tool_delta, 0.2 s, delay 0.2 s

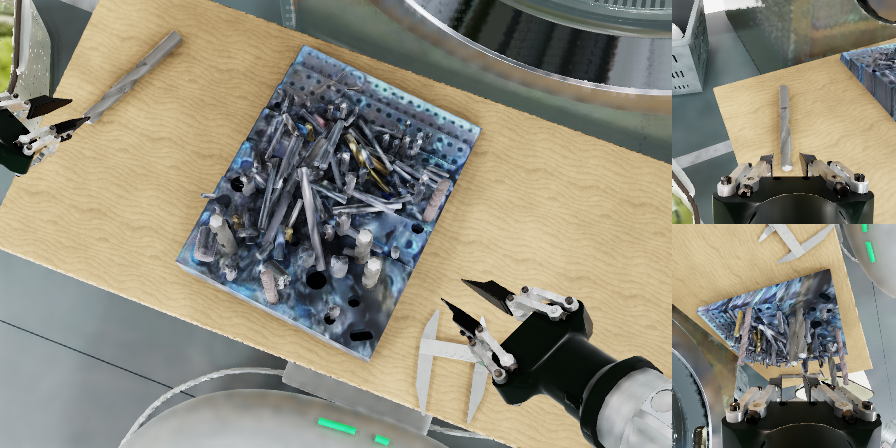R 106 730 97, -49 70 51, -72 -1 -69, 23. L -297 924 330, 49 71 50, 72 -1 -69, 28. Camera 1221, 0 98 21, 100 0 0

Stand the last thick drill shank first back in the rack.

R500500500500500500501 L501501526500500500500
